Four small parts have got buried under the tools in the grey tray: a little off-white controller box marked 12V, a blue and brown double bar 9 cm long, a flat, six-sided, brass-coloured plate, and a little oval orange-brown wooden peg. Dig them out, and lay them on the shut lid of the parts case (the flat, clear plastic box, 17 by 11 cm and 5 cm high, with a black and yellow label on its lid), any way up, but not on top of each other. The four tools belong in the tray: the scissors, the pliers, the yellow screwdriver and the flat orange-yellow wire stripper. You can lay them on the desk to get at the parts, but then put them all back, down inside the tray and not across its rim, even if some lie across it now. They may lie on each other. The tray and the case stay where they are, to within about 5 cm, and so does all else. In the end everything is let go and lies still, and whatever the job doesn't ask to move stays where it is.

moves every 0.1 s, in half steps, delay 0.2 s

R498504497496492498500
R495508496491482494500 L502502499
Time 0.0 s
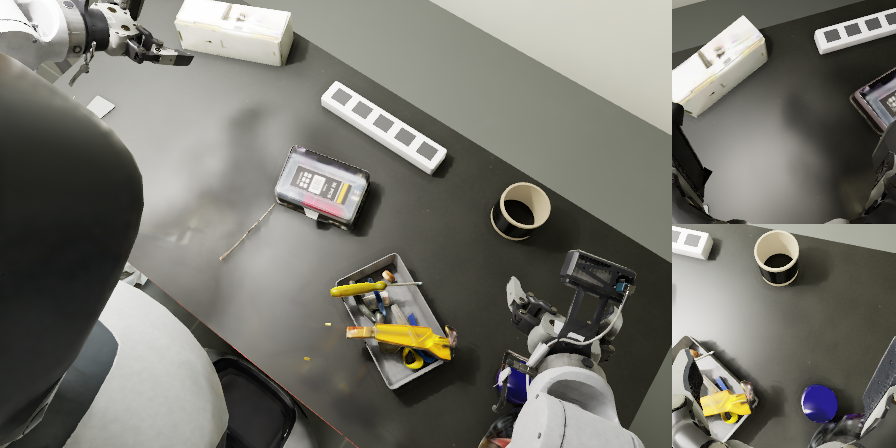C569 R575672292527561575593504463121e526682191 L440666393564558551561501421121e355676315

R496514491486476490493e535452456 L519512478497504507494e470472513
R495516489483472490493e543438446 L537522458494506512494e465460524
R497520485480474489492 L543530446494510516488
R500516490486478490495 L545528445494510516491
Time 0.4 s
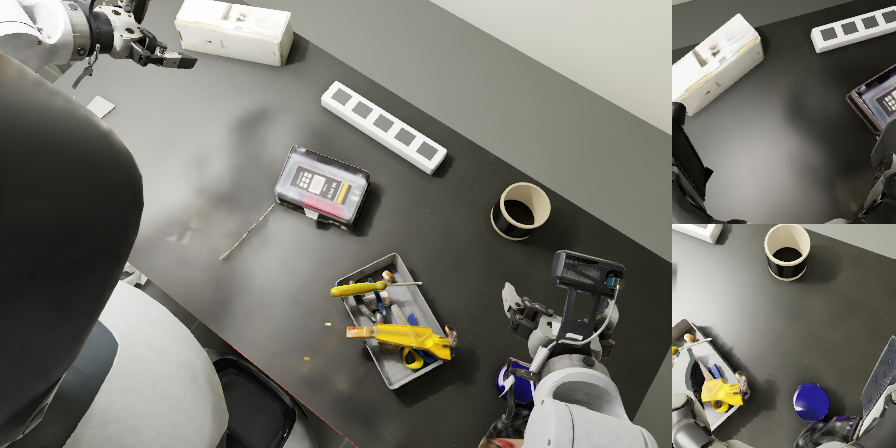C569 R573674291518565574598496480115e530677186 L443668389562561548560502420116e352673318

R497514492488480494500e529446468 L544524448496510515495e491462540
R495512493488480494495e534436465 L547524448496510515491e488452547
R498516487484478491500 L544528448494510516492
R498516489487480492500 L546526447494510516495
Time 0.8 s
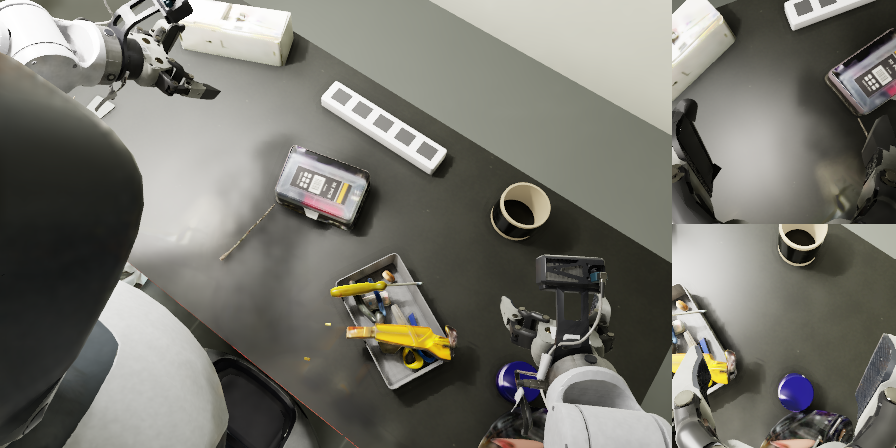C569 R572676290511569571599490494110e535669181 L451674379559569542556503417106e351668323

R499512491487480492500 L547522448496508515491e526474545
R495512493487478492500e526444485 L547522446495510513492e528470548
R498510494489480491500e526438485 L543524449496510515495
R499514488487480492492 L544526451495510513491
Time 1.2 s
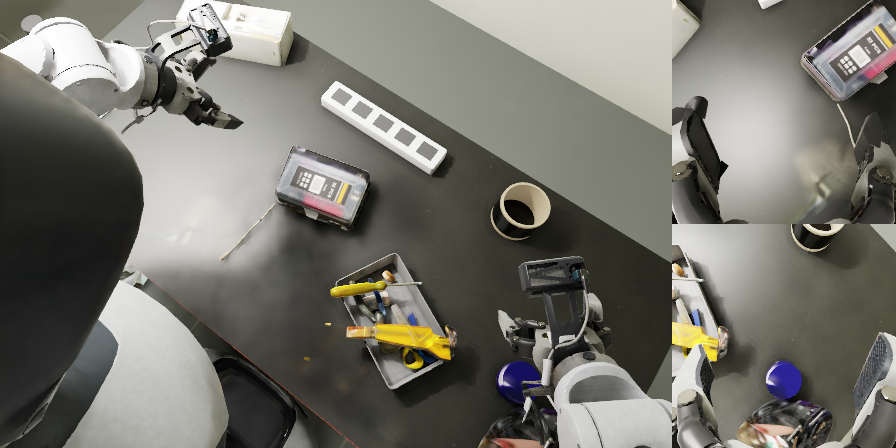C569 R570679288503575566598484513107e540659178 L461680367552578535549506413093e357663333

R496514491485480493492 L549524447495510513491e555490535
R497510492487480492495 L547524448495508513495e554474543
R497508492490480492500 L546522451496510515491
R497510492490480492500e515466504 L545524449494510516492
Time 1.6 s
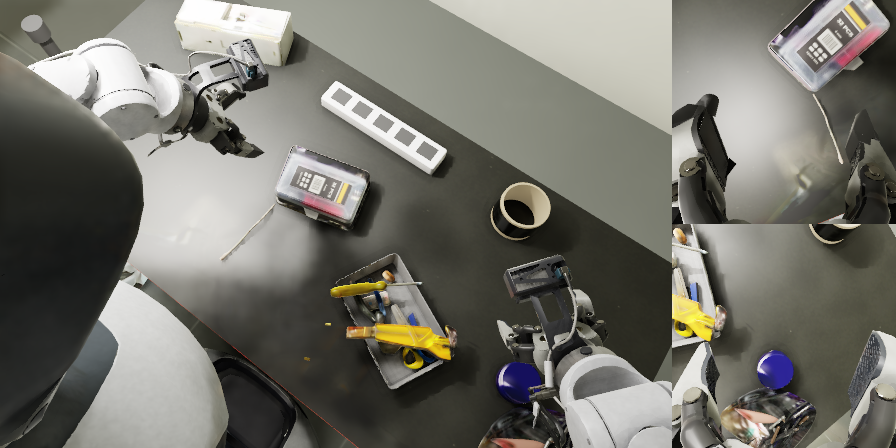C569 R569681286498581559593480530099e544651177 L470686356546584528544506410084e367660340

R498510494487480492500e517466508 L545524449495508513495
R500510493487480492493 L544524451496508515491
R500508493490480492493 L544526448494510516492e570456532
R497508495490480492495 L545522452496510515495
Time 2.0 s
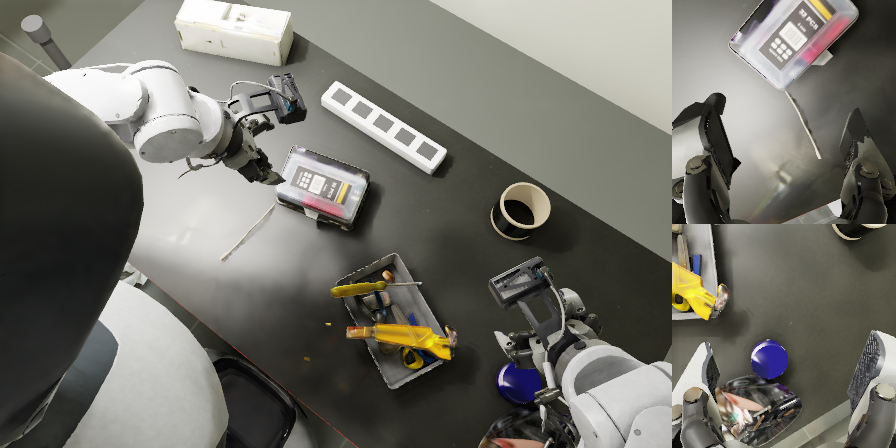C569 R568684284494586551586479546097e547646179 L478692345538590521538506408074e380654347

R495508496490478492495e511488516 L544522455497508514491
R494508499491478494500e512484514 L544526451495508513491
R500508493490480492500 L544526451493508515495
R498506494490480492495 L544526451494508516491e579472499
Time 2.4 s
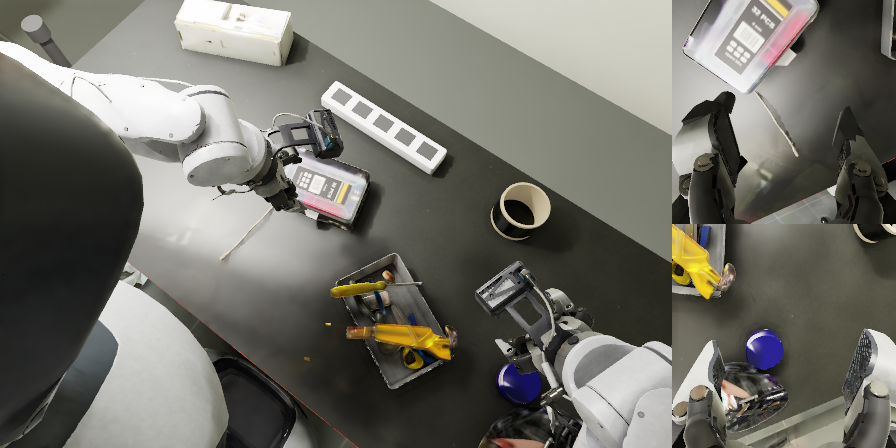C569 R567687283491590543577479560089e549644182 L487697335529594516532506405062e395648350

R493508497490480492500 L544524451496508515491e582472492
R500506490488484486500 L543524453496508515494
R509498492493486493500 L526514475497506509500
R502498496493486493500e510420508 L527516472496508512489
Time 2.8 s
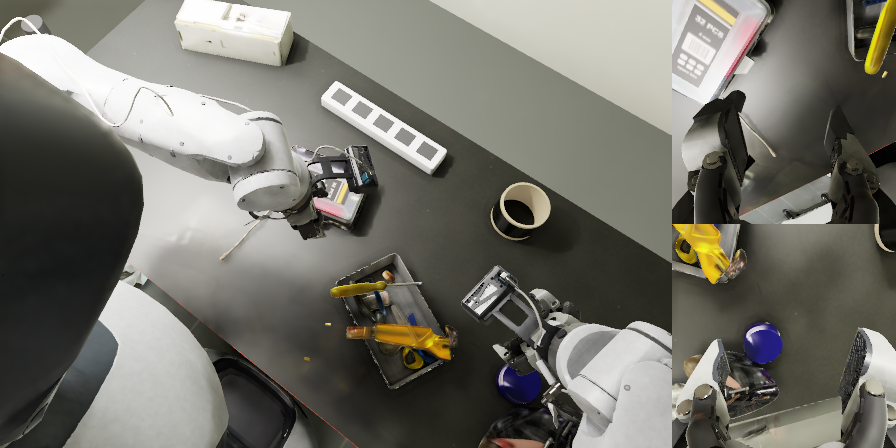C569 R565690282492593535567480571085e552637184 L496702324519598509526504403053e409644349

R510496493493486497500e508408512 L518512480497504509490e538470496
R509498492491478494500e505360528 L525516469495506513494e553468485
R513498487489478491500e501358533 L526518477496508515500
R522500472484474487493e494348541 L534526465496508512500
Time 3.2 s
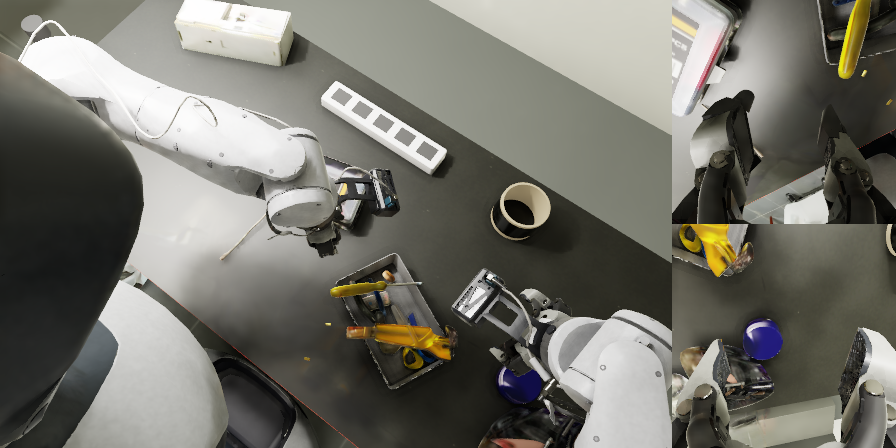C569 R562691283489594532561481577085e554625187 L500705319511599505521502402043e420642346

R532500461481474484492e486352543 L538532460497504509500
R537498458480476482495e483370543 L534534455497504507500e556486464
R534494465484486484500e483406531 L520524472e536474482
R518496483489486488500 L515520490502500503500
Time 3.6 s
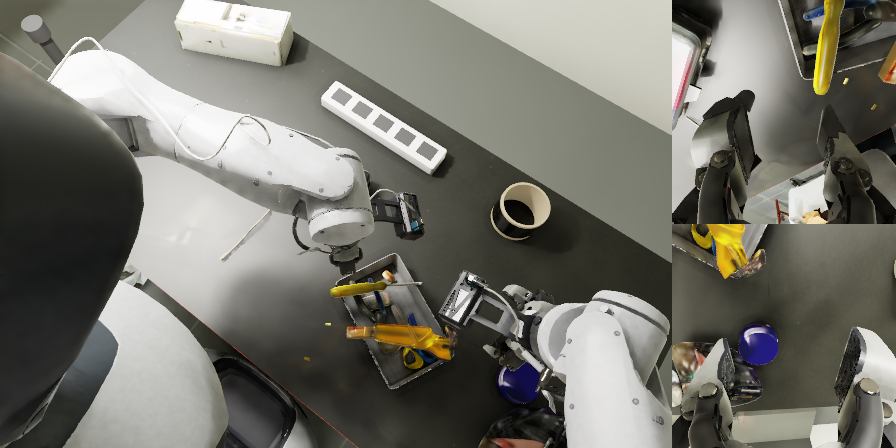C569 R562693281488597523546485588077e554610193 L507711309505600500517500401043e430641340

R500504493492480491500 L515524490501500504500
R495510493491482494500 L515526483499502506500
R495508493492488496500e493468532 L508520487e521482485
R497508492489486495492e492468535 L506516488499502503500e518476490
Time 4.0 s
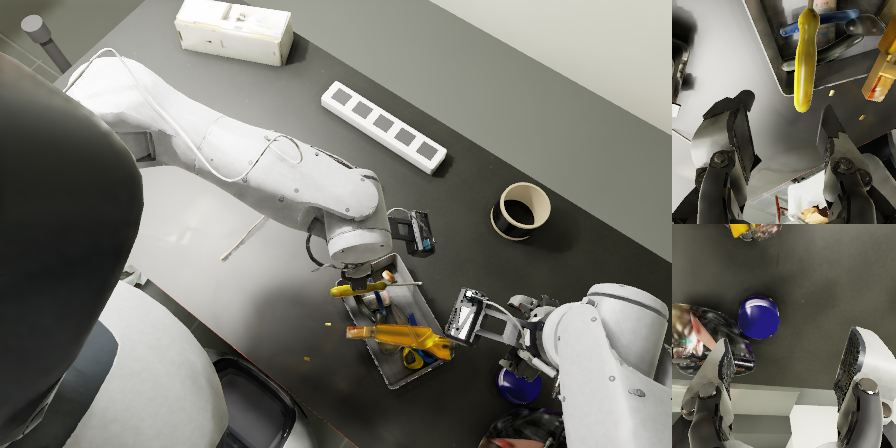C569 R564693278493598516536487592077e552600198 L510715308503600501516501401043e435639336

R500508493490482492492 L507510500
R498508494491484494495 L508510497499502503500
R494508495492486496500e489472534 L507510495
R493508497491484494500e485464542 L504510495e512484492
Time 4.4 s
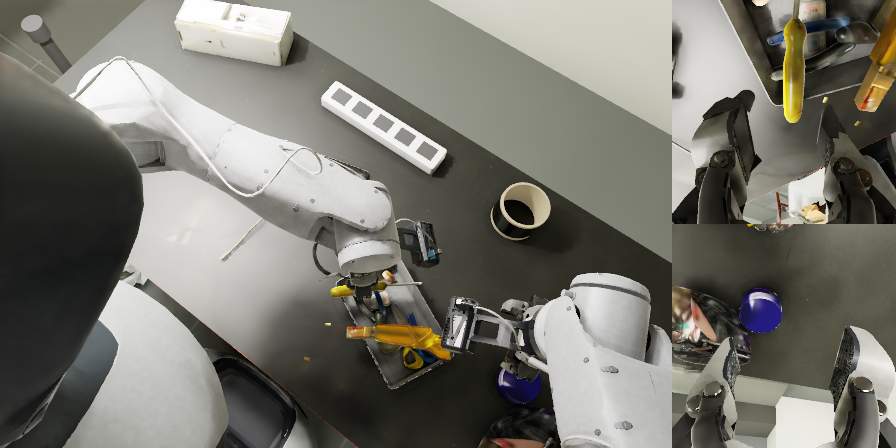C569 R563695277496600509524493597070e551594205 L512718305501600500514500401043e439636333

R499510491487480492500 L503510493e511480495
R497510492487478492500 L504506502
R495508496492488496500e483474536 L503504501
R494504499e485474527
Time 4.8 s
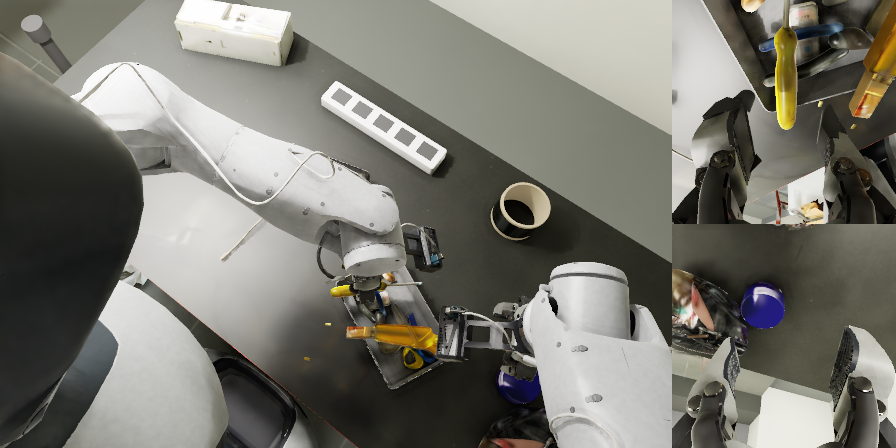C569 R563696275500600501511499599070e549590211 L512720304500600500515500401043e441635332

R503500493
hold
hold
hold
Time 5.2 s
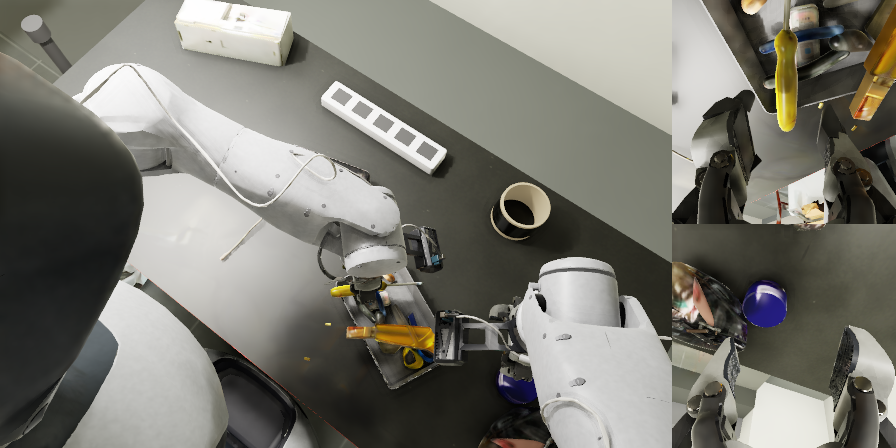C569 R562697275500600500510500600070e548588214 L513720304500600500515500401043e441635332

L503512501500500500494
L504522502500500500494
L501538502498500501494
L501546502
L500538500
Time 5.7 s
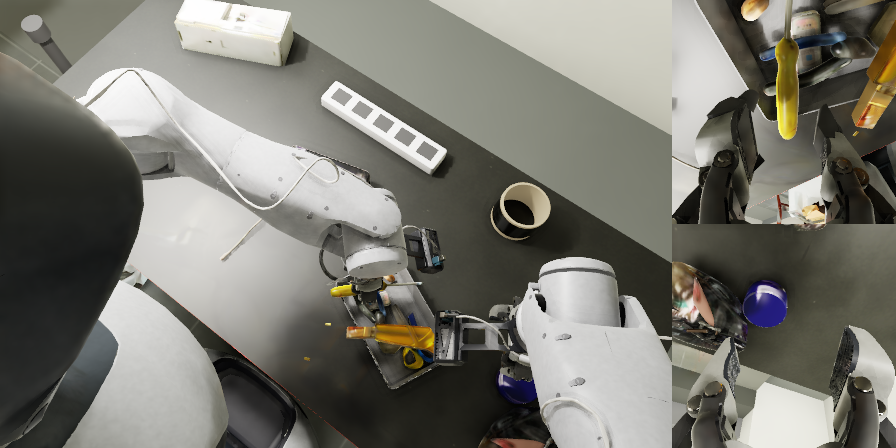C569 R562697275500600500509500600070e548588214 L514724304500600500514500401037e442637330

L499528498
L499516498
L497510499e505494497
L500504500500500500465e505490497
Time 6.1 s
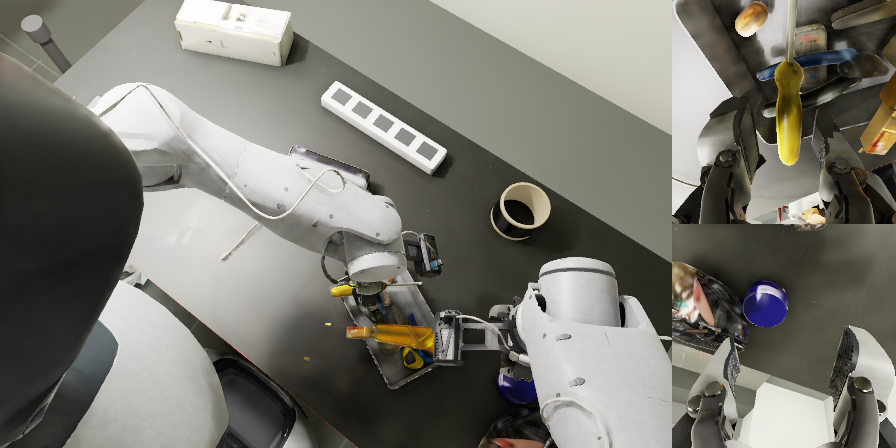C569 R562697275500600500509500600070e548588214 L513730304500600499515499401035e443640329

L501500504503500501465
L502500503503500501479
L501500502500500500482
L499498503500500500482
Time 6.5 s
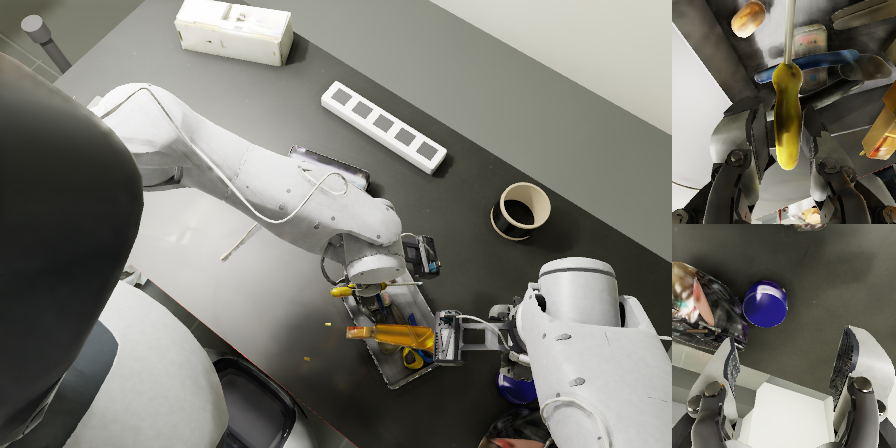C569 R562697275500600500509500600070e548588214 L513730304499600499515499401019e443639328

L499500503500500500482
L500488500
L500476500
L500442500
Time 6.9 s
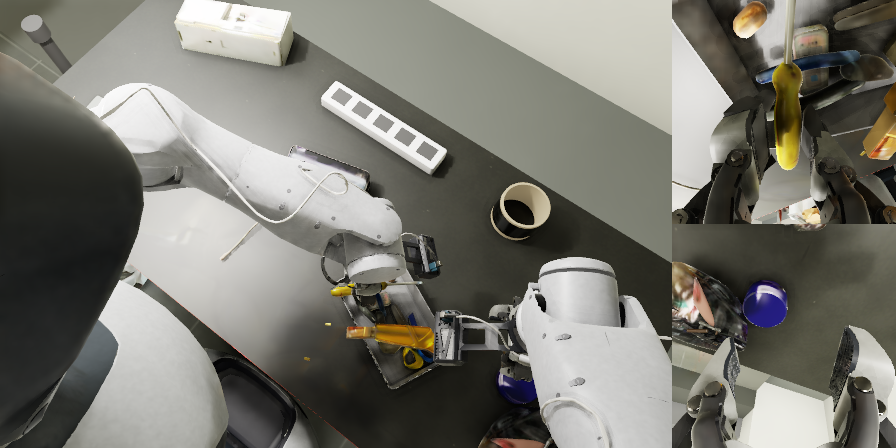C569 R562697275500600500509500600070e548588214 L513730304499600500514500401019e443638329

L501416502
L506440501
L504480502
hold
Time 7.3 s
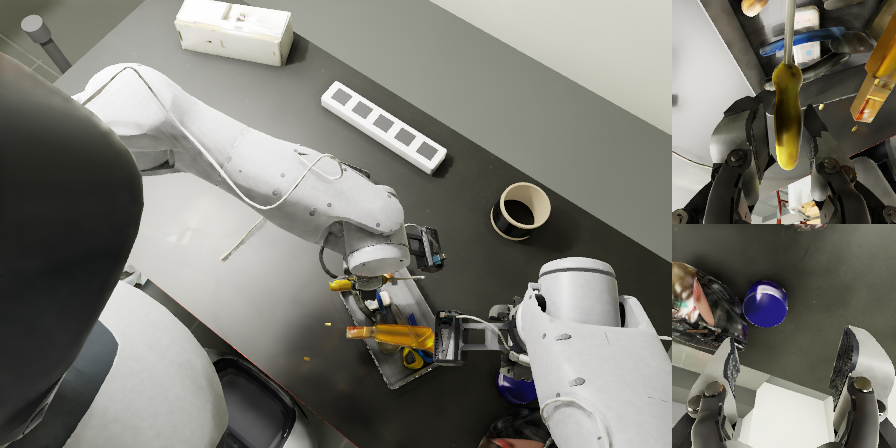C569 R562697275500600500509500600070e548588214 L514718305500600500514500401019e442633331

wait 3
L475498517500508500490
L454498536500518500490
R488508504500500500495e483476529 L446498552502520499490
R477514506500500500495e478470542 L445496550502520499490
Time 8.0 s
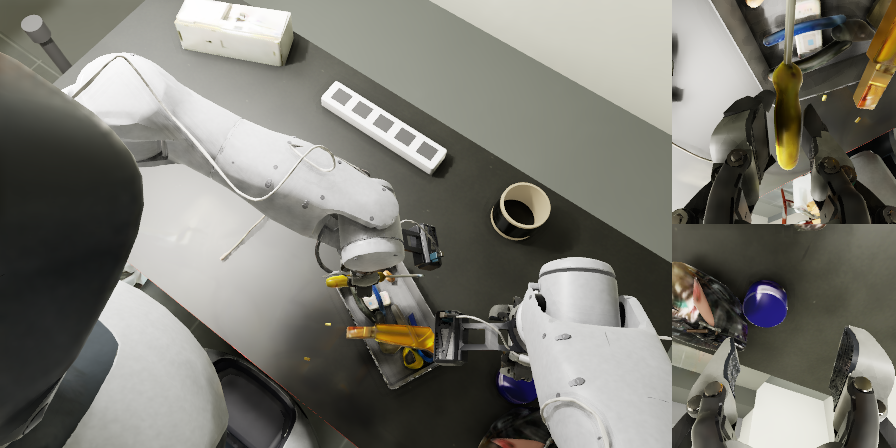C569 R562697275500600500509500600070e547587215 L509718308499600499508499400019e438631335

R477516501 L445496547500520500490
R488512501 L467498530500512500490
R473522504e483486536 L467498533502512499490e471472522
R456530511e481486550 L454496539502520499490e459468528
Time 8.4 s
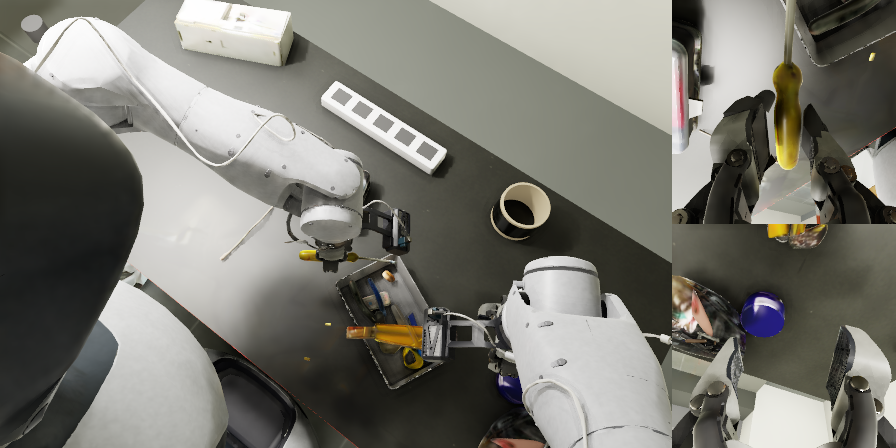C569 R558700276500600500510500600065e544584221 L499717316499600499496499400019e428627344

R452536504 L443496554503520501490
R470524502 L467498533502512499490
R467522505 L467498533502510499490
R461528510 L456496538500518500490
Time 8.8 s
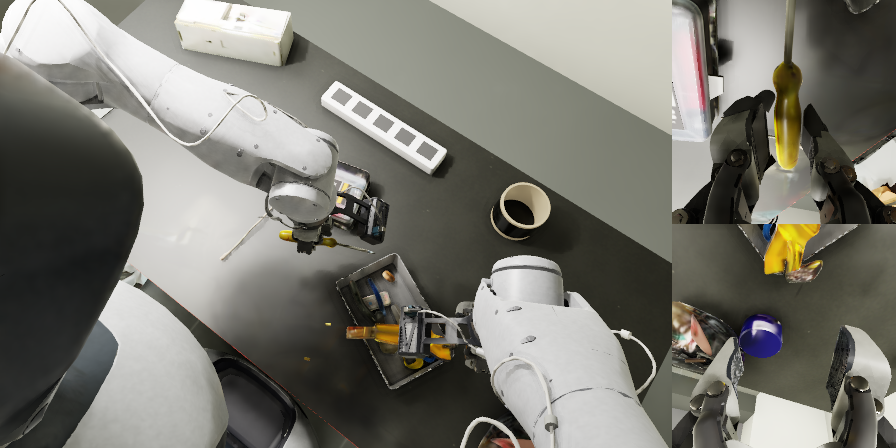C569 R550705278500600500510500600065e542583228 L490717324499600500483500401019e420623349

R451534510 L445496550500520500490
R467522505 L465498531500512500490
R473518504498498501495 L465498531502510499490
R474520508500500500495 L454496539502518499490
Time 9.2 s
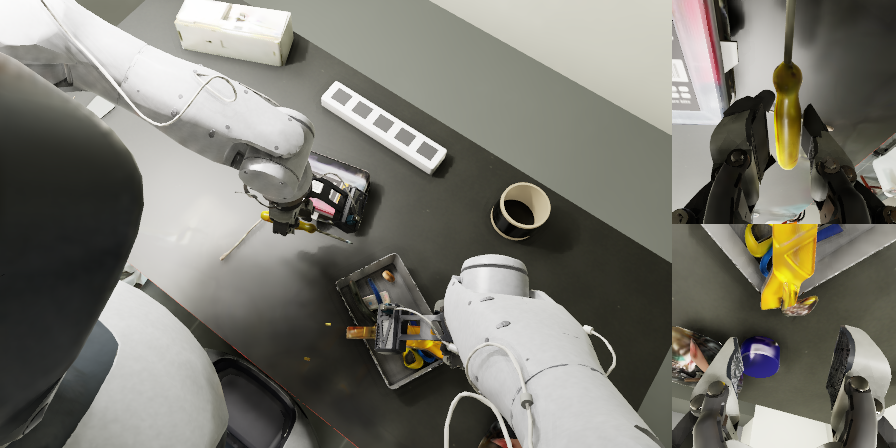C569 R544710280500600501510499599065e542584232 L481716330499600500472499404019e412621352

R468522507 L445496550500520500490
R478514503 L465498531500512500490
R482512502 L465498531502510499490
R482514505 L454496539500518500490
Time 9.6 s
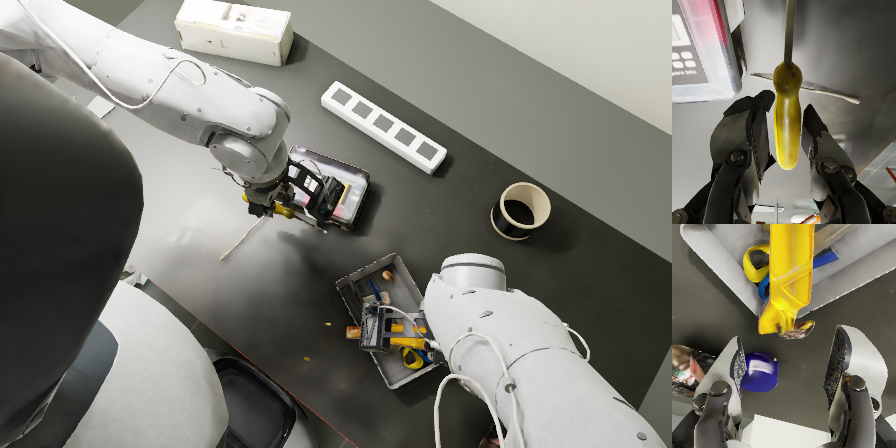C569 R538713281500600500510500599061e541586236 L472716339499600500461500408019e402619355

R478516503 L445496550500518500490
R485510503 L467498530502512499490
R487508502 L464498529502512499490
R488508504 L453496537499518498490
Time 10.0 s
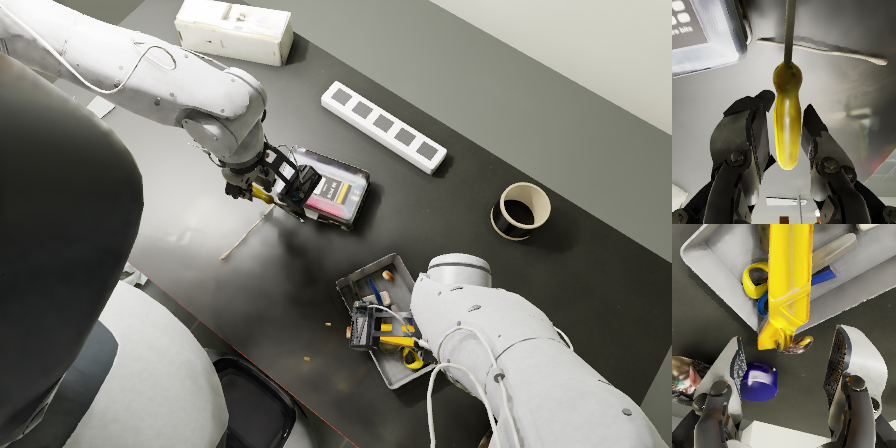C569 R535716282500600500510500600061e541587239 L463716346499600500450500413019e392617356

R485510503 L445498550500518500490
R489508502 L467498530500510500490e460510498
R491506501 L467498530500510500490e459512497
R489506502 L454498536499518498490
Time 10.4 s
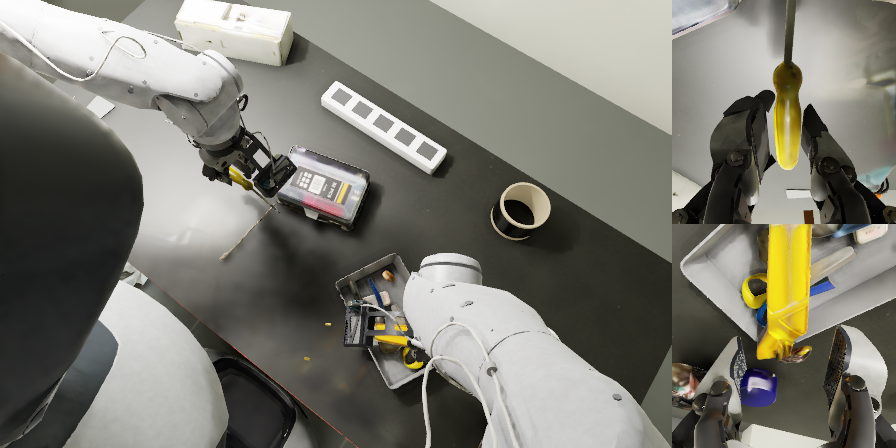C569 R533717283500600500510500600061e541588240 L454715354499600501440500420019e383616355

R489508502 L444498546500518500490
R492506503 L463498528500510500490
R494504502 L467498530502510499490
R494504502 L454498539500518500490
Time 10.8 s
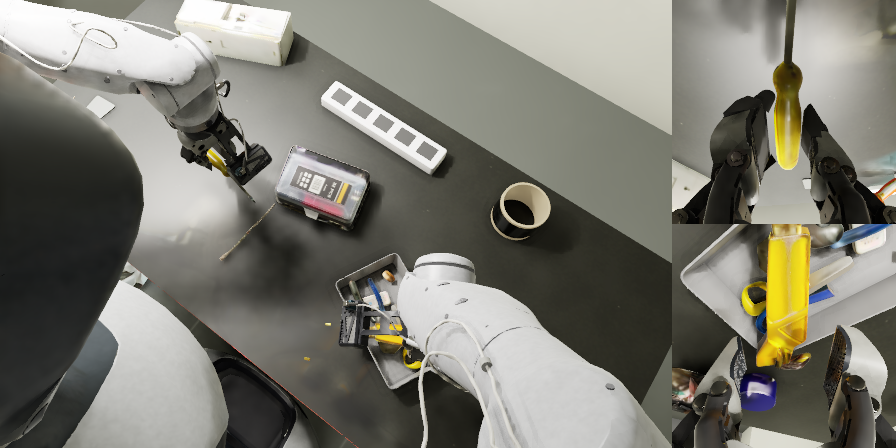C569 R532718283500600500510500600061e541588242 L445715360499600500431499428019e375617354

R494504502 L449498545500518500490
R494504502 L467498533500510500490
R496502501 L473498524499508498490
R497502502 L471498522499510498490
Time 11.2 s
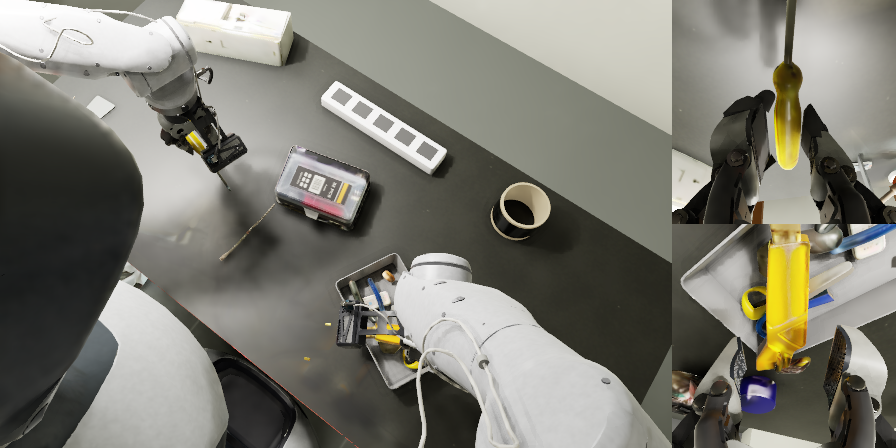C569 R531719283500600500510500600061e541589242 L437714367499600500423500436019e367617353

R497502502 L473500524500508500490e494468495
R497502502 L478498520501506502490
L482496520503506501490
L486498515
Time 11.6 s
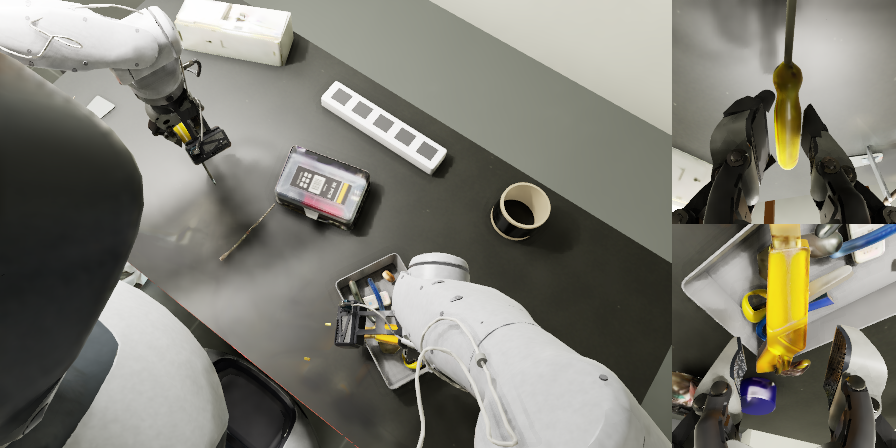C569 R530719283500600500510500600061e540589243 L431714372500600500419500442019e364614351

L486498512500504500490
R498502501 L488498511e506478498
L489498512501504502490
L492498513
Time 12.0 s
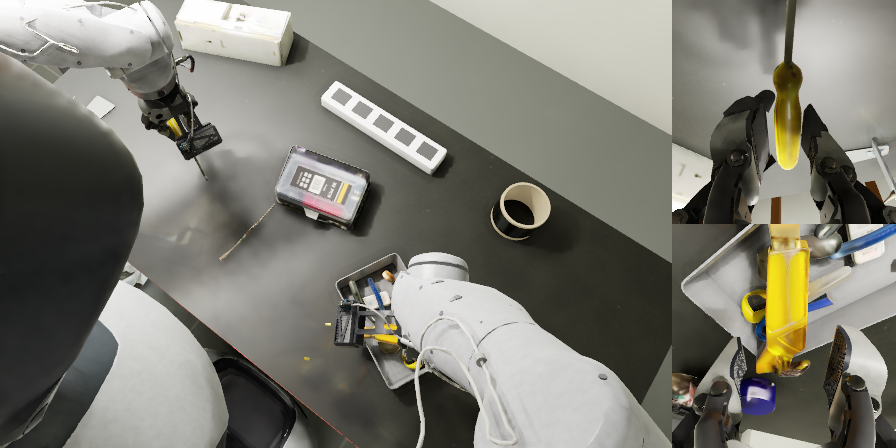C569 R530719283500600500510500600061e540589243 L428714374500600499417500445019e364611351

R498502501 L491498508500504500490
L495498506e507482500
L498498504e507486500
hold
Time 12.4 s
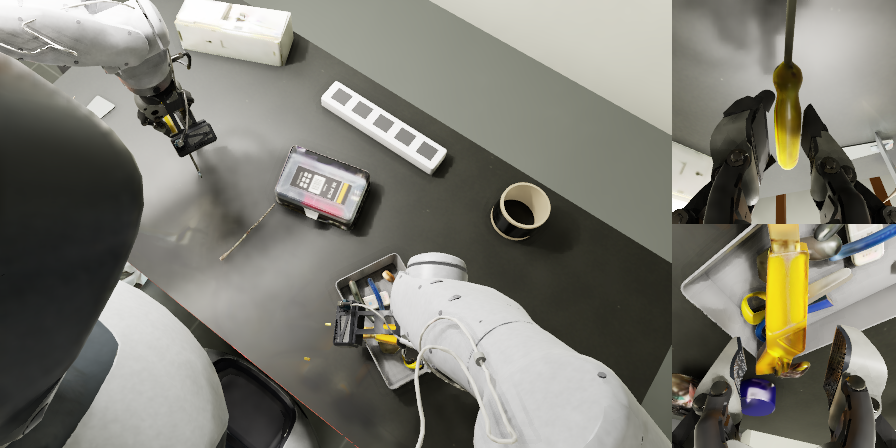C569 R530719283500600500510500600061e541589243 L427714375500600500415500447019e365609351

hold
hold
R499508498
R495518496
R494530495
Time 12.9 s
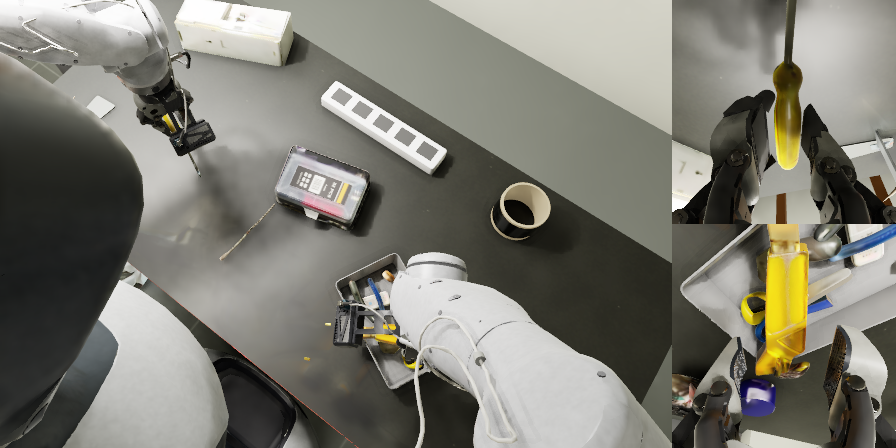C569 R530720283500600501510499600061e541590244 L427714375500600500415500447019e365607351

R495540493
R498534494
R499526496
R501516497
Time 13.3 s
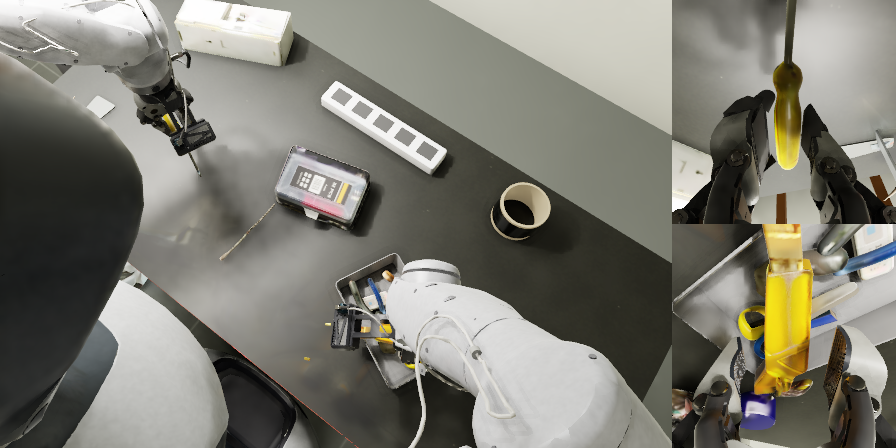C569 R529726283500600501510499600061e542594246 L427714375500600500415500447019e365607351

R501510497
R502506499499498498460
R502502499500498500460
R502500499500500500460e505504494
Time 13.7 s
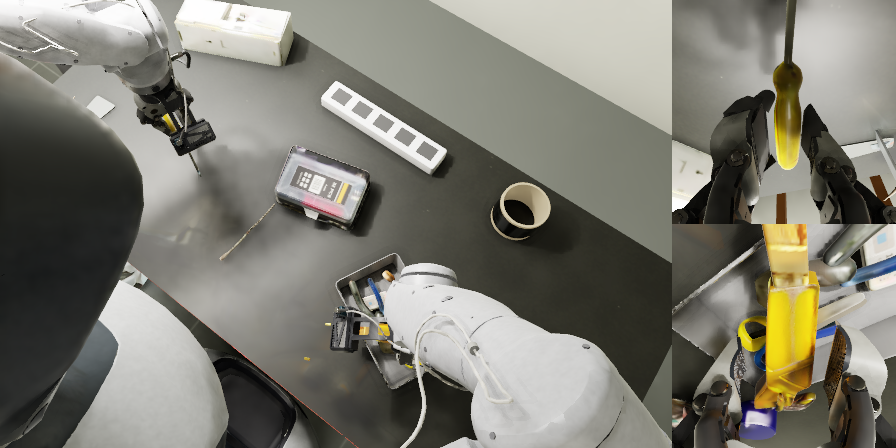C569 R529728283500600500510500600048e542596247 L427714375500600500415500447019e365607351

R501500497500500500460
R499500498500500500460
R499500498500500500460
R499488498
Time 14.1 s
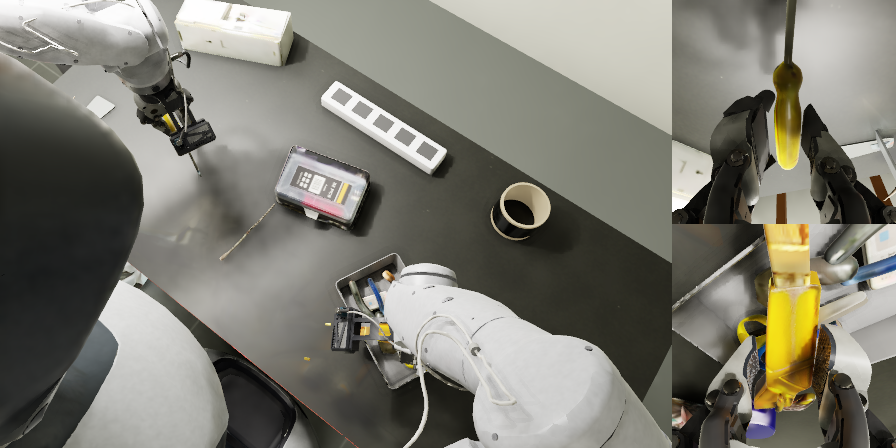C569 R529728283501600500509500600041e542596247 L427714375500600500415500447019e365607351

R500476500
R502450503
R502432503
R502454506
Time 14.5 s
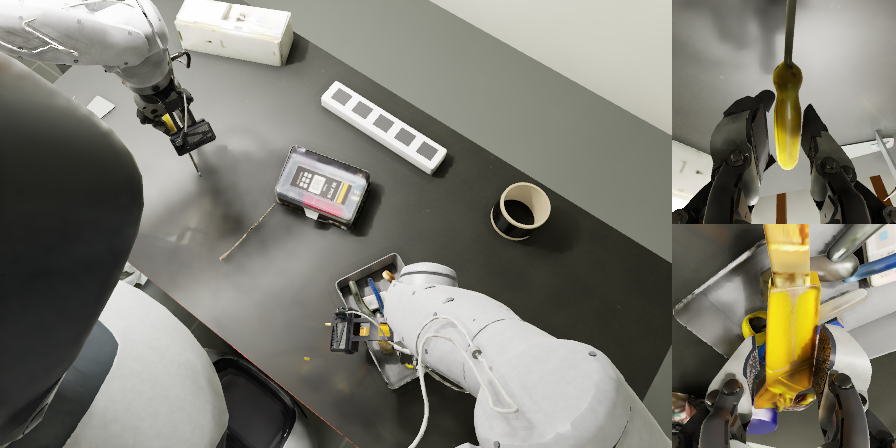C569 R529724282500600499509501600041e542593245 L427714375500600500415500447019e365607351

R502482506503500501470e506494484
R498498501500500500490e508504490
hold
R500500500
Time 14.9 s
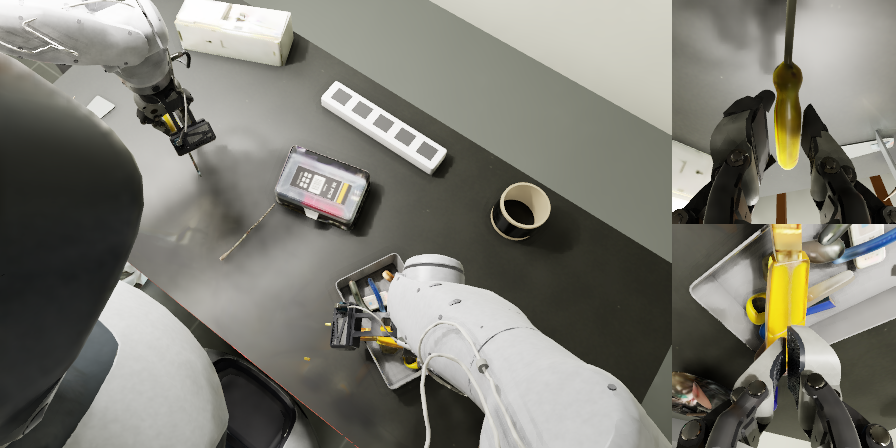C569 R529718283501600500509500600000e541589241 L427714375500600500415500447019e365607351

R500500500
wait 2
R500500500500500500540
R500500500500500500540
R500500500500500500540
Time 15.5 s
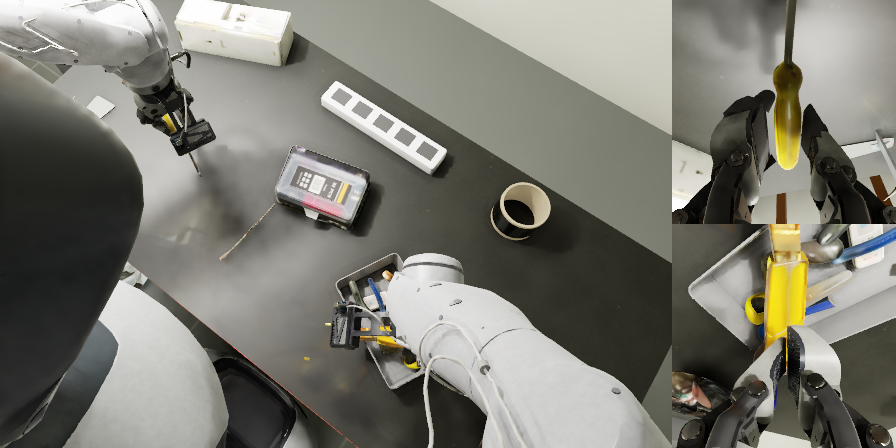C569 R529718283501600500509500600010e542589241 L427714375500600500415500447019e365607351

R500500500500500500528
R500500500500500500516
R500500500500500500506
hold
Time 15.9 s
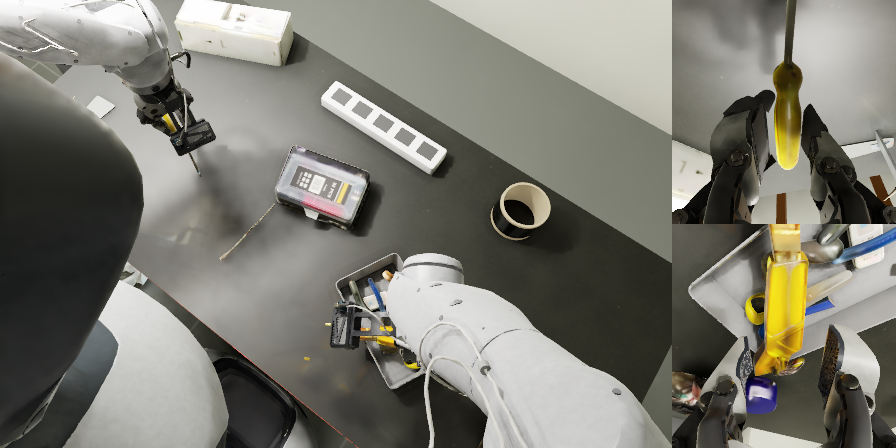C569 R529718283501600500509500600057e542589241 L427714375500600500415500447019e365607351

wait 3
R500508500
R502518499
R502530499
R501538497
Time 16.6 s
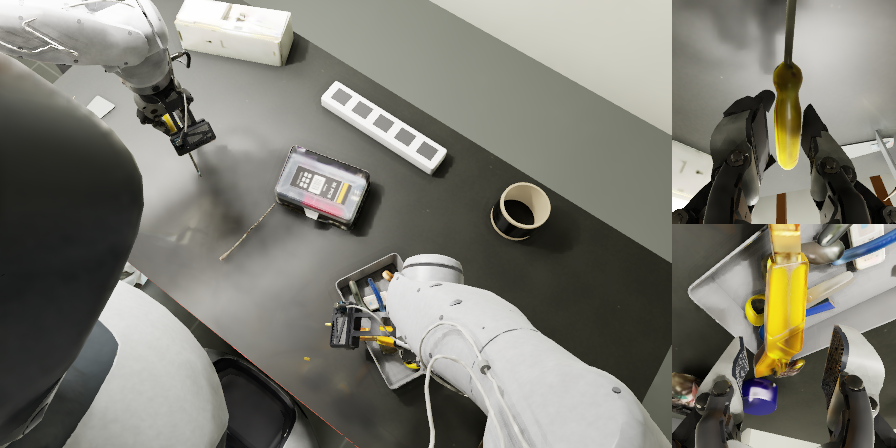C569 R529720283500600500509500600058e542591242 L427714375500600500415500447019e365607351

R502542496
R502544496
R501536497
R499526496e511526505
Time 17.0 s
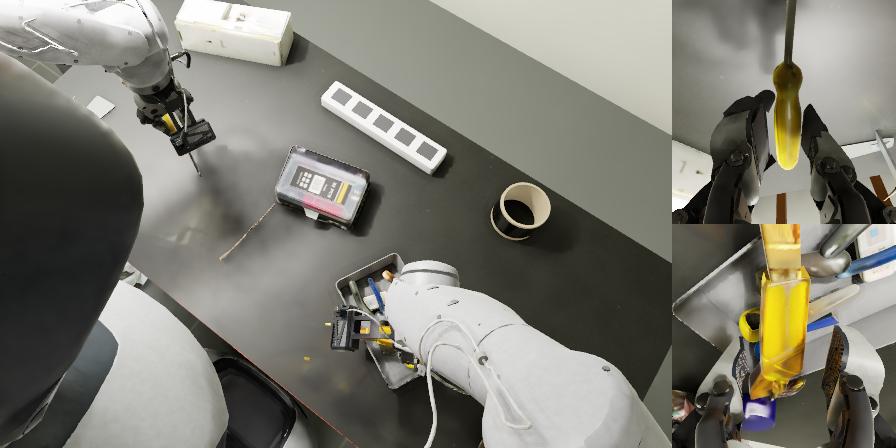C569 R529727283500600501510499600058e544596245 L427714375500600500415500447019e365607351

R501516497e509518499
R500510500
R501504502500500500460
R501502502500500500460
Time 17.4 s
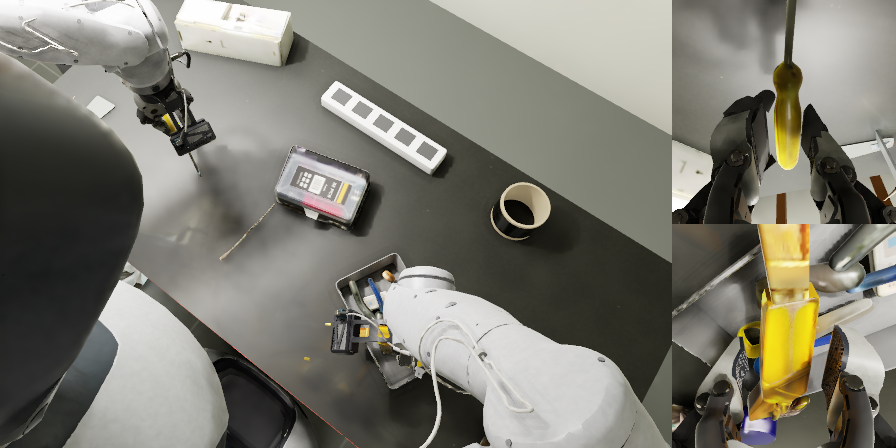C569 R529731282501600500509500600058e545600246 L427714375500600500415500447019e365607351

R498500501500500500460
R498500501500500500460
R500500500502500499460
hold
